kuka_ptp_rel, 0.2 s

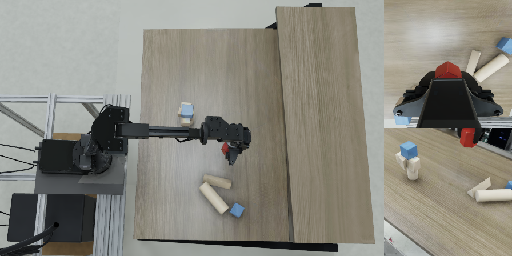R joints 3 18 -9 0 81 3, 371 21 131, -1 -1 -100, -1 -100 1, 40. Camera 283 -190 1198, -1 24 -97, 100 4 0

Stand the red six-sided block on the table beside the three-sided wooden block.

PTP_REL {A1 -2.24, A2 4.59, A3 -2.61, A4 -0.05, A5 -1.51, A6 -3.32}
GRIP(32.8)
